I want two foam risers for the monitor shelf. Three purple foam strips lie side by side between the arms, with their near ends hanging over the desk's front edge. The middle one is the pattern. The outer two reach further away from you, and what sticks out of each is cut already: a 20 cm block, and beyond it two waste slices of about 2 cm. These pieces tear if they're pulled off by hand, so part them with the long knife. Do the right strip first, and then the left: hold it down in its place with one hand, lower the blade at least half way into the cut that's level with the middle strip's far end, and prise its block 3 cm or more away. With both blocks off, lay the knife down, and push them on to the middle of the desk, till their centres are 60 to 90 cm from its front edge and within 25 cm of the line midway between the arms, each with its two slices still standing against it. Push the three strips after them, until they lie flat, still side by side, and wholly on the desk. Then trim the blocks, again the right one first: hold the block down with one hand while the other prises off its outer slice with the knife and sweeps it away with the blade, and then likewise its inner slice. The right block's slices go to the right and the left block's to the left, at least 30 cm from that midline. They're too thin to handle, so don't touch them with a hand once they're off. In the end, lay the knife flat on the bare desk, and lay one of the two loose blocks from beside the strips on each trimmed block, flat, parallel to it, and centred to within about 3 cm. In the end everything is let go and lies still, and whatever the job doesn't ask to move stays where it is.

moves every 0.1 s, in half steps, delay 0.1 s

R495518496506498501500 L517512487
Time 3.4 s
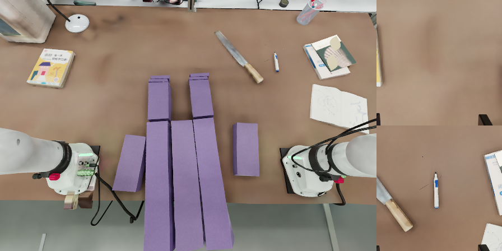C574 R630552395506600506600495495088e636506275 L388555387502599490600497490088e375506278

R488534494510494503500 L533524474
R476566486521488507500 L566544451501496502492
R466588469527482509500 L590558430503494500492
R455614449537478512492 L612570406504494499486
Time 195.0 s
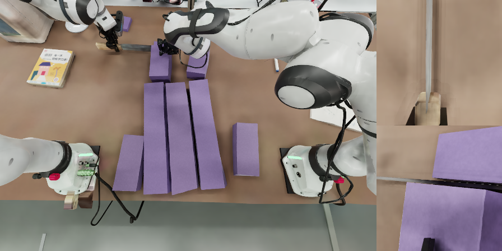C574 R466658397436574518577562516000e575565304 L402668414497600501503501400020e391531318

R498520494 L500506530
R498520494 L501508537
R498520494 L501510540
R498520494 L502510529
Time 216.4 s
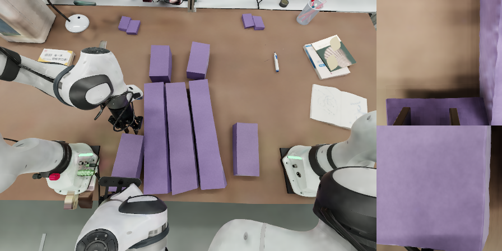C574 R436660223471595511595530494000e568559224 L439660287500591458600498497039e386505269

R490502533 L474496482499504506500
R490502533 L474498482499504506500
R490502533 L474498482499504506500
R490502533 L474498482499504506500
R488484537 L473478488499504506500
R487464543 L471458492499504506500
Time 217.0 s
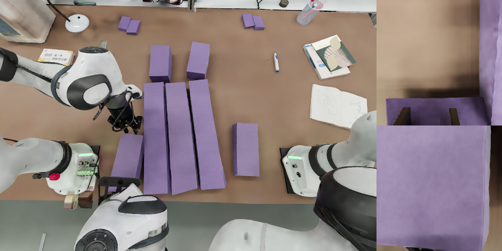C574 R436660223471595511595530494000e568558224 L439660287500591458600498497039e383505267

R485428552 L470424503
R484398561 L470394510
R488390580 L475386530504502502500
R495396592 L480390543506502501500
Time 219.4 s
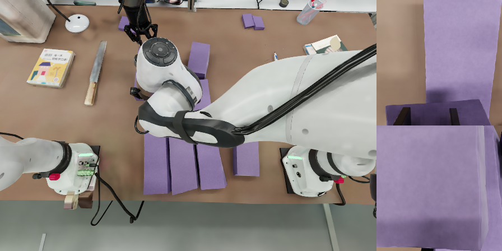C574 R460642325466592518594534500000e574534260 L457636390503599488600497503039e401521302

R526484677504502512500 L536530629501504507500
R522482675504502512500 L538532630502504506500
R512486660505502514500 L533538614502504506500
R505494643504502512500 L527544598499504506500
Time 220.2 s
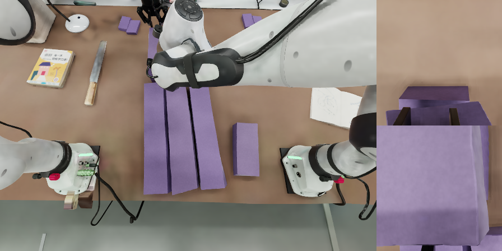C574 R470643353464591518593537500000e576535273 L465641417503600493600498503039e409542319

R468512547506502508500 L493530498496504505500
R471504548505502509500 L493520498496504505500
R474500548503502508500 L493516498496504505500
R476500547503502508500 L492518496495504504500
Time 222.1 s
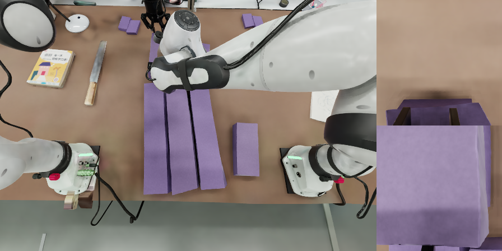C574 R468651355463591518593538499000e572541275 L465650419500600492600500502039e411549323

R481490535506502505500 L510520487
R483486533506502505500 L510520487
R483486533506502505500 L510520487
R483488533506502505500 L510520487
R483488533506502505500 L510520487
R483488533506502505500 L510520487
R485488519506502505500 L507518499
R485488507506502505500 L503516510
R485480491506502505500 L498504524
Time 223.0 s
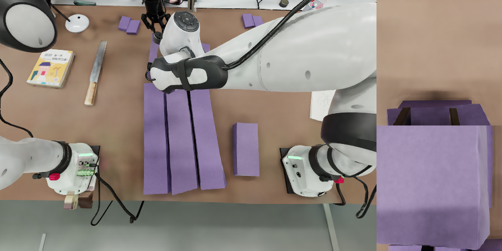C574 R467651355462591518592538500000e572541276 L466650420500600493600500502039e411550323

R486474475505502506500 L495494536
R490448475 L496466534
R496424472 L500442533
R502410473 L502430526
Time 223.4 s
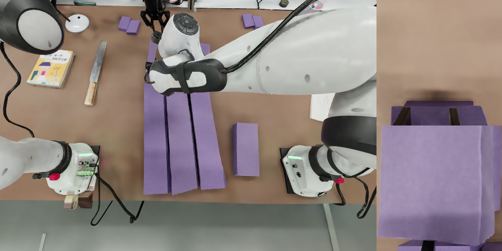C574 R465648355460589521591540502000e572540274 L465645422499600490600501503039e411553325

R506402472 L503430520
R533426461495502496500 L490452500
R559454455494502495500 L477472480
R602476442495502494500 L449484441
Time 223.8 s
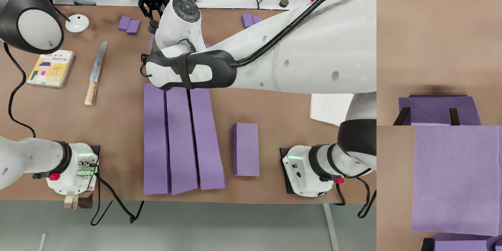C574 R465637355458588522591543501000e576535272 L465636423500600491600501502039e410550323

R634486432495500494500 L428486407
R666486420 L415484376
R687482408 L406478353
R698478400494496499500 L429480340
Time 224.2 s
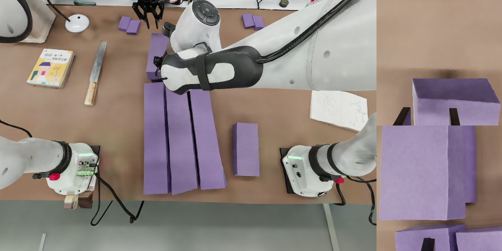C574 R482638351461589524592540500000e585526269 L458635412500599490600500504039e405536316

R700478393493496501500 L457486336506504498500
R693478393493496501500 L501496328509502498500
R686480397492496503500 L533504323509498498500
R657484406491494502500 L551508321512496499500
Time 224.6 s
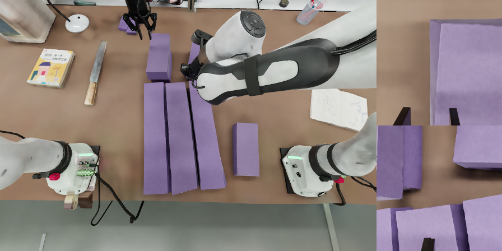C574 R506638343462589524592539499000e599515267 L455633393501599489600500503039e400522303

R632486416487494500500 L558508326512494499500
R617488422477492493500 L557506332513494497500
R611488427467494487500 L554504337512492496500
R630492422453494481500 L552502341512492496500
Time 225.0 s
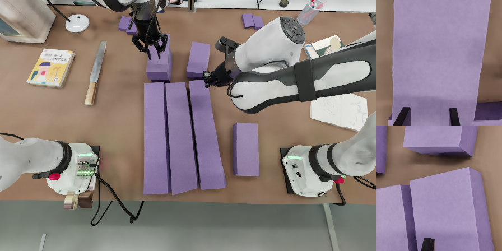C574 R527639334466592517594535499000e618508267 L469635363501600491600499506039e398514289

R651492421443496476500 L550500342512492496500
R669492417435496472500 L552500346512492496500
R678492416434496470500 L555500346512492496500
R667492419440494471500 L556500348512492496500
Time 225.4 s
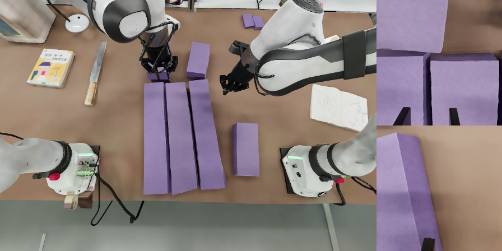C574 R550641325481597488598518492000e630506268 L480636338502600493600499510039e397510280

R654496424444492473500 L559500351514492495500
R618502434454492477500 L563500355512492493500
R591508445461494479500 L567500357512492493500
R559530449476494486500 L572502364512492493500
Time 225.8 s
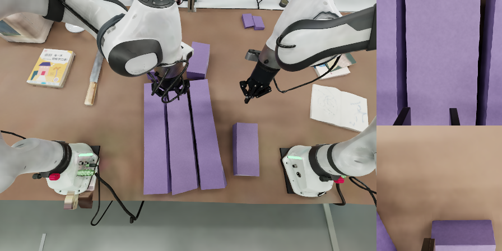C574 R570642316492593463599505490000e635505269 L491636313502600496599498513039e398509273

R542554453486494488500 L577502367511492494500
R527568454494494492500 L583504378511496489500
R516574452495498494500 L587508387512500486500
R503554462 L602514390513504480500
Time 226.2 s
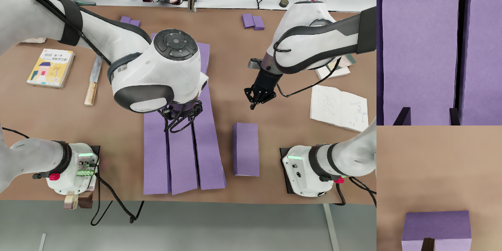C574 R576649311496591459600501492000e632506270 L502636291505600501599495515039e400509269

R495532471 L613518387513506477500
R493514481 L627520384513508475500
R489504483 L637520379513510475500
R490500487 L642520380512510476500
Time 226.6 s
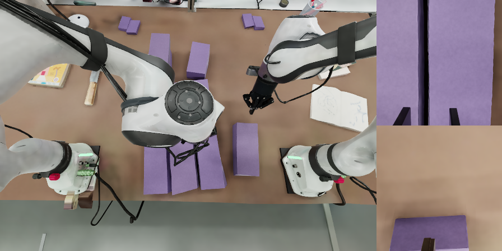C574 R576653309498591458600499492000e628506271 L514637275513599507598486510039e405511266

R495500491 L647520379512510476500
R499502493 L649520382510510474500
R502502496 L651522385510510474500e602564479
L653522387510510474500e602572472
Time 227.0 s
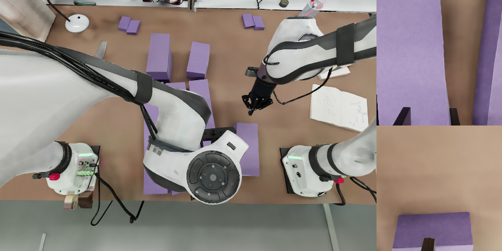C574 R575653308497591458600499492000e628506271 L535639253526596514596474502039e418517263

L653522387510510477500
L644528401508508478500
L632534416510508480500
L621552447507504487500
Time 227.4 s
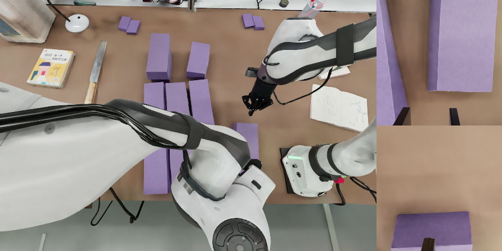C574 R575653308497591458600499492000e628506271 L553641236536592517593464496039e430527258

L612568471505502491500
L598572493502500493500
L586570504
L563548507
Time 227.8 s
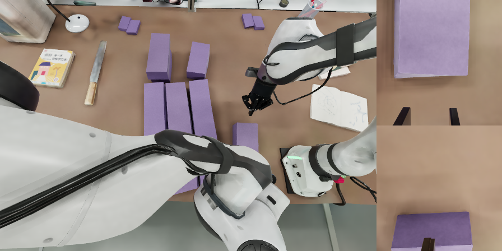C574 R575653308497591458600499492000e628506271 L565650232538591518593462495039e439537254

L544526504
L528508501
L520498500502504496500
L514496502
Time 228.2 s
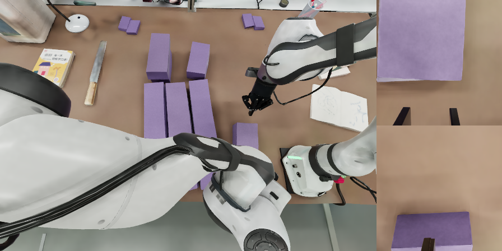C574 R575653308497591458600499492000e628506271 L569653233538591518592462496039e443543254

L511500501
L507504502
L503506500
L502506499
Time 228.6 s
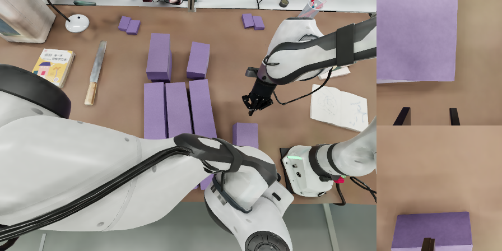C574 R575653308497591458600499492000e628506271 L570653233539590518592461495039e443543254

L502504499
hold
hold
hold
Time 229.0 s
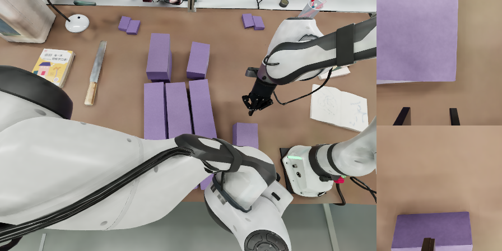C574 R575653308497591458600499492000e628506271 L570653233539590518592461494039e444543254

hold
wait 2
R500514497 L500514500
R501528494 L500528503
R502540493 L500540503
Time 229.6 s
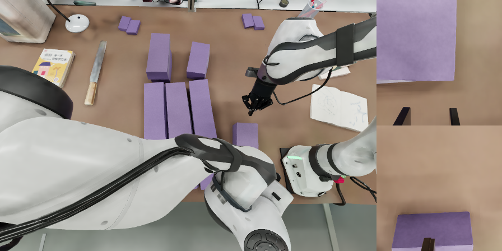C574 R575653307497591458600500492000e627506271 L570654233540590518592461494039e444544254

R502548493 L501546504
R501558494 L501554504
R499564496 L504558505
R499564496 L505554504
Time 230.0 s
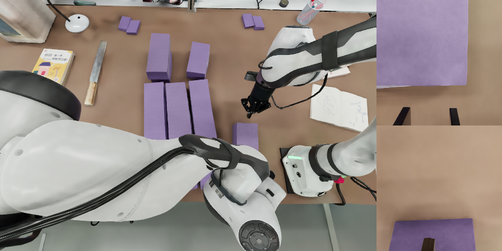C574 R575660306495590457600502491000e621508272 L570662234539590517592461493039e446547254

R500560497501496494500 L504550502
R498542491 L506532508
R495524486 L507516515500494497500
R489508483 L507502525500494497500
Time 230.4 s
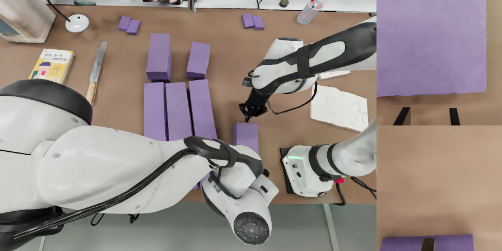C574 R577667304497590457600499492000e613510273 L570668235539590517592462492039e448551254

R487500477 L506496528500494497500
R488498471 L503494530499494498500
R490498467 L502496532
R491496472 L500498523
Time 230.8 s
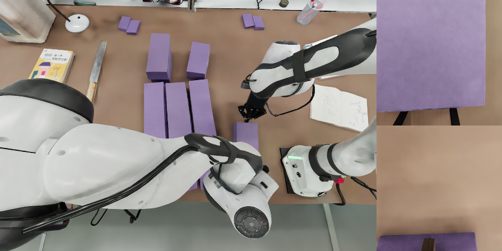C574 R576668303498591458600499493000e612510273 L571668238540590518592461493039e448551254

R492494471 L497498522
R492478471 L496484521
R492462471 L496470521
R492448471 L496454521
